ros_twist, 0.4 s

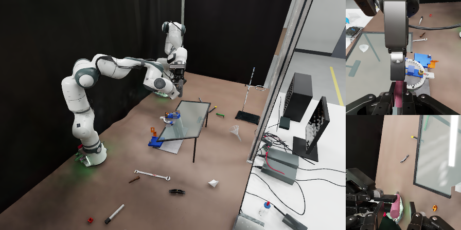R 340 59 376, -11 81 -58, 20 -55 -81, 45. L 331 93 374, 24 -72 -65, -97 -22 -12, 13. Camera 954 -1103 1122, -39 70 -60, 88 48 0

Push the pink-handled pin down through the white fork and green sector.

right_twist: {linear: {x: 0.000, y: -0.001, z: 0.001}, angular: {x: 0.00, y: 0.00, z: 0.00}}
right_gripper: {position: 0.044}
left_twist: {linear: {x: 0.000, y: 0.000, z: 0.000}, angular: {x: 0.00, y: 0.00, z: 0.00}}
left_gripper: {position: 0.000}
